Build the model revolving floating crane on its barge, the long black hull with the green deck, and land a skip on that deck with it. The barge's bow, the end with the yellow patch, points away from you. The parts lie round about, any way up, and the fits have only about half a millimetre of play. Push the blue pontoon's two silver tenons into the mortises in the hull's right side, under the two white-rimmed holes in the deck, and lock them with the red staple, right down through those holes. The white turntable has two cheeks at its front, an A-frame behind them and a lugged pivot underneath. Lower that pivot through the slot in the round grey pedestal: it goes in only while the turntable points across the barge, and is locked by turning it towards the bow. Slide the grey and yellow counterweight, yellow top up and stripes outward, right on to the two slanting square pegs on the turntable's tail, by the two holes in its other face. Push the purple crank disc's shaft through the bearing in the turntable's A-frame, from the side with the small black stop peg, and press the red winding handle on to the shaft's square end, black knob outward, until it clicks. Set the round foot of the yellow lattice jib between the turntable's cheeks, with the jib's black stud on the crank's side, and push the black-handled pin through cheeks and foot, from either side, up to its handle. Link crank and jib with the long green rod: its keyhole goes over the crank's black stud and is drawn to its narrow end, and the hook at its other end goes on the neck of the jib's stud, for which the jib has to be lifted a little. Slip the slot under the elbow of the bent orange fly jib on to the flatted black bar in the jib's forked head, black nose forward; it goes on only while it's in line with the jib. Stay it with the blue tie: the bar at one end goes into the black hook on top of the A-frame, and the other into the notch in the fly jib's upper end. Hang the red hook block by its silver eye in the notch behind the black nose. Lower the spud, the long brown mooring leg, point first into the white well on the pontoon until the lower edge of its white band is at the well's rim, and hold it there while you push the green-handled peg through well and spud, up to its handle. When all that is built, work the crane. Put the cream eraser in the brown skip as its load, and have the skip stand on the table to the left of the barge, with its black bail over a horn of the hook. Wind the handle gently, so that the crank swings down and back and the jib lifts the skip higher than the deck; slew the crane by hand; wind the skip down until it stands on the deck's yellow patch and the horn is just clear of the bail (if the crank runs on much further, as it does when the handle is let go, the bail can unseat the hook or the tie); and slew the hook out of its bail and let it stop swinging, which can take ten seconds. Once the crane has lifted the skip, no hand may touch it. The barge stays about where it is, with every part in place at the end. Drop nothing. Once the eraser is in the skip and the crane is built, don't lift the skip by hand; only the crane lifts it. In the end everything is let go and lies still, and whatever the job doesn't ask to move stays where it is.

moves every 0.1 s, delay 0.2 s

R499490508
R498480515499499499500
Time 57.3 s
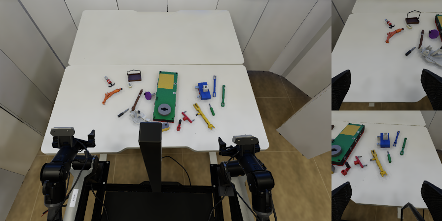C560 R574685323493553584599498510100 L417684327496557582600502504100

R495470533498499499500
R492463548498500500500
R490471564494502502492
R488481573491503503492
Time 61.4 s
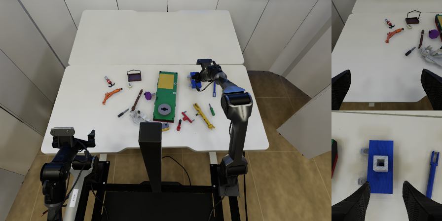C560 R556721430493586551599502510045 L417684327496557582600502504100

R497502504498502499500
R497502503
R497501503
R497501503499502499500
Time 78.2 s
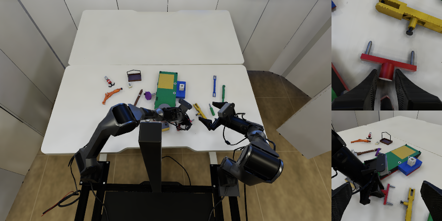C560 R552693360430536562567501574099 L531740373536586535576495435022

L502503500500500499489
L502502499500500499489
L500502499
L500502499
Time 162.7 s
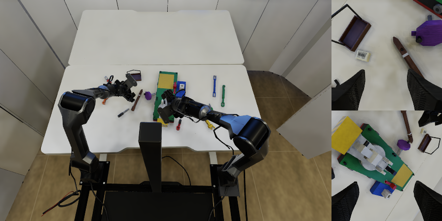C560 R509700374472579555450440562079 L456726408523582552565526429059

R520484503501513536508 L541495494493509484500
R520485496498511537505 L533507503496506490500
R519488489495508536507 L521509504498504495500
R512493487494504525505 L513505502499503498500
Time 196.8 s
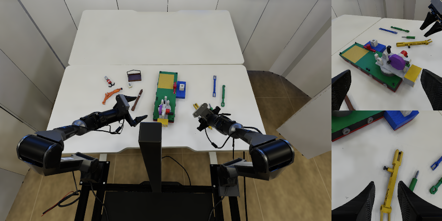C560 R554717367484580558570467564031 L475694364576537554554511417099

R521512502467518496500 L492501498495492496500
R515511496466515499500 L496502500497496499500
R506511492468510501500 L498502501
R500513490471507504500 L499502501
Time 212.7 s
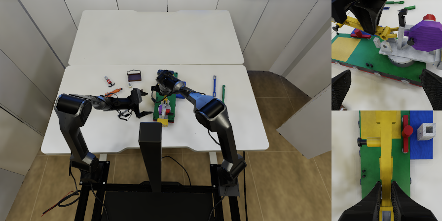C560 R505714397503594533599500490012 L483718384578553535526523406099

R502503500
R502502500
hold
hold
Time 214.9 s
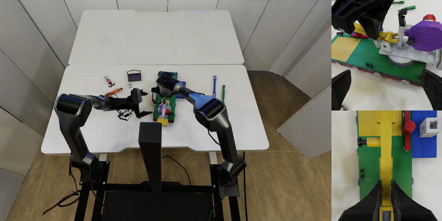C560 R505718397503595532599501489012 L483718384578553535526523406099

R498502500
R498502500
R498502500
hold
hold
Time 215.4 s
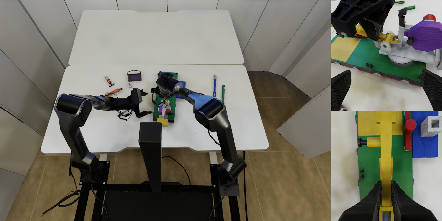C560 R505719397503595532599501489012 L483718384578553535526523406099

hold
hold
hold
L488504498498498500500
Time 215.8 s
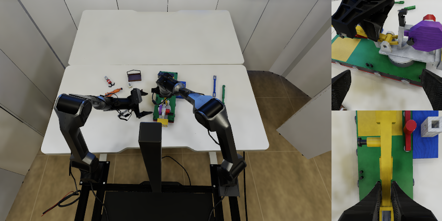C560 R505719397503594533599501489012 L483718384578553535526523406099

L475508496495496500500
L458513488492493500485
L447516481490491499485
L438514476491488497462
L433511475493486496469
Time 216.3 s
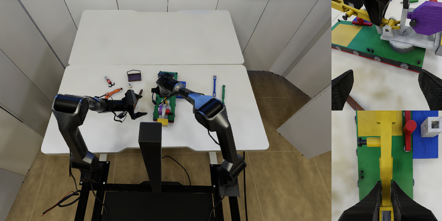C560 R505719397503594533599501489012 L473722382575556535532516407089

L431510475496483496460
L430510475498481496475
L438511478499479496489
L447513481500478497500
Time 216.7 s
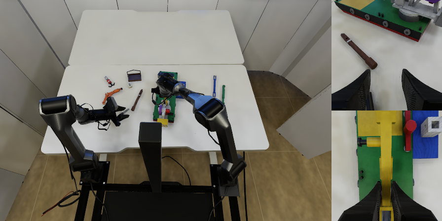C560 R505719397503594533599501489012 L449727374570557543551504414037

L472515493500485498500
L493515505501492499500
L501509509501497500500
L502504506
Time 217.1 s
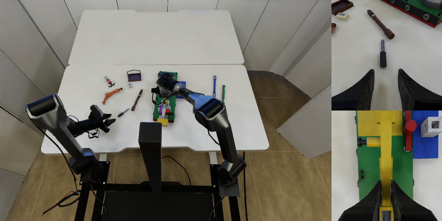C560 R505719397503594533599501489012 L434732369561556557569499427032

L501500504
L501499503
L501499503
L501499503
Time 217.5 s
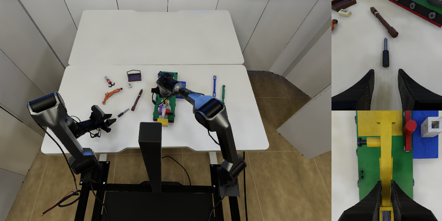C560 R505719397503594533599501489012 L434734370559556558570499429032

L501499503
L500499502
hold
hold
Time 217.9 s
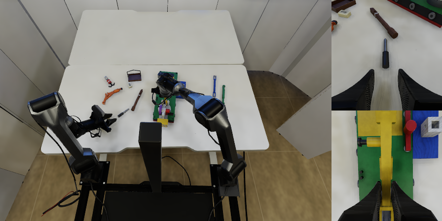C560 R505719397503594533599501489012 L434734371559556558570499429032

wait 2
L505505505
L510509510
L509508509
L508507509
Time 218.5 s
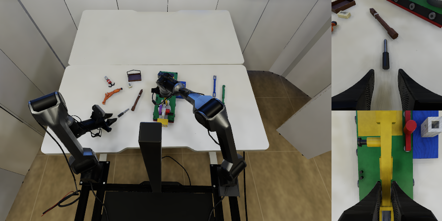C560 R505719397503594533599501489012 L435735371560556558570500428032

L507506509
L507506508501499499500
L506505507
L505504506
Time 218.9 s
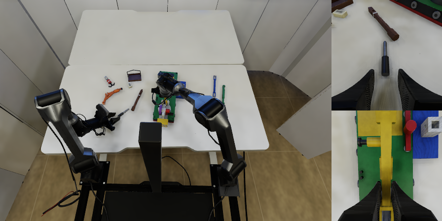C560 R505719397503594533599501489012 L438737374560556558570500428032

L504504506
L505504506
L505504506
L504502504
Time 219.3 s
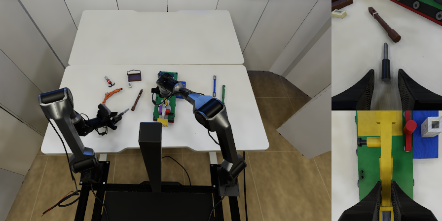C560 R505719397503594533599501489012 L440739376560555559570500429032

L502501502
L500500500500500500474
L500500500500500500474
L500500500500500500488
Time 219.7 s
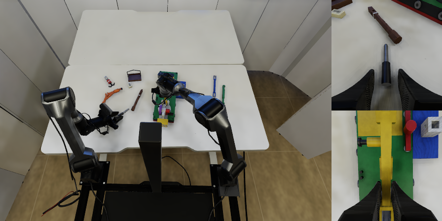C560 R505719397503594533599501489012 L441740377560555559570500429018

L500500500500500500494
L500500500500500500494
L500500500500500500494
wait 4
L501488500
L502477500501501500490
L508474505505507503490
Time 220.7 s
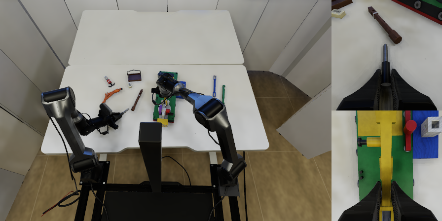C560 R505719397503594533599501489012 L441740378559555559570500429012

L516479508508514505490
L524484514513521507490
L529486518517525508490
L534486519521527508490
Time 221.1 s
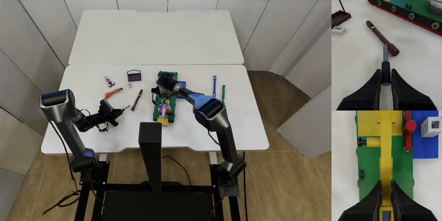C560 R505719397503594533599501489012 L444733380563552557564507423012

L538487517522529508490
L541487515522529507490
L542486514523529507490
L542486511522529506490
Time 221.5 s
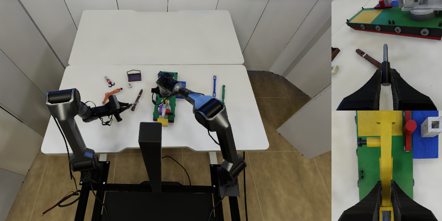C560 R505719397503594533599501489012 L455728387575546547537531412012

L542486509522528505490
L539487505519524504490
L537488503517521504490
L535491500511514503490
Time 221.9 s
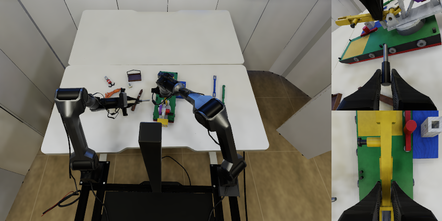C560 R505719397503594533599501489012 L469724391586540532506555416012

L533494499507509501490
L522498499503504501490
L509501501
L501501503
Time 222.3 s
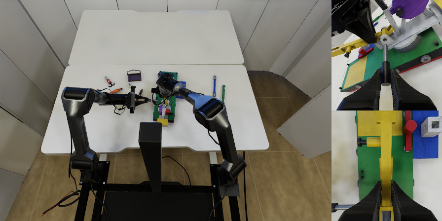C560 R505719397503594533599501489012 L481721391590538522491565425012

L499501504
L499501503
L499501503
L499501502
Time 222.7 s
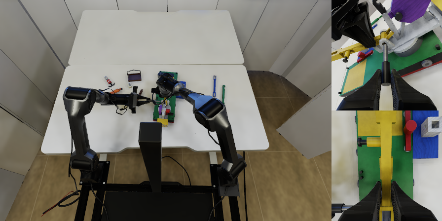C560 R505719397503594533599501489012 L482721390590538522490566425012

hold
hold
hold
hold
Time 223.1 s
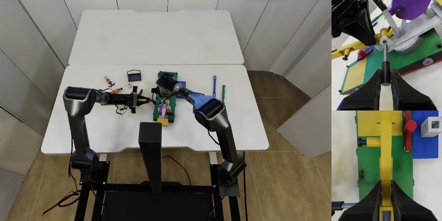C560 R505719397503594533599501489012 L482722391589539523491565425012

L502498500
L504498500
L504498501
L504498501
L503498501
L503498500
L502499500
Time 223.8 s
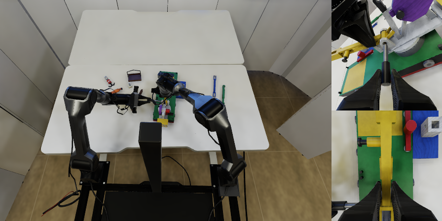C560 R505719397503594533599501489012 L484722391589539523490566425012

L502499500
L503499500
L504499500
L505499500
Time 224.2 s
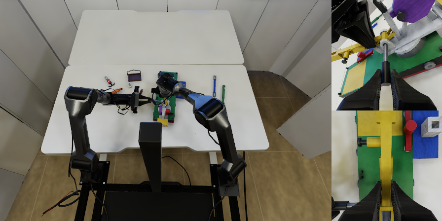C560 R505719397503594533599501489012 L484721391589539523491566425012

L506499499
L506500499
L506500499
L504500499
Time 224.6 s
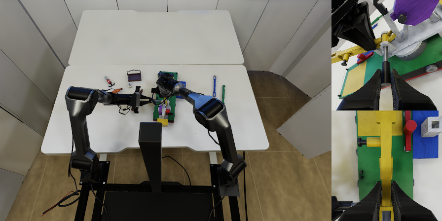C560 R505719397503594533599501489012 L486721391589539523491566425012

L502500500
L500500500
hold
hold
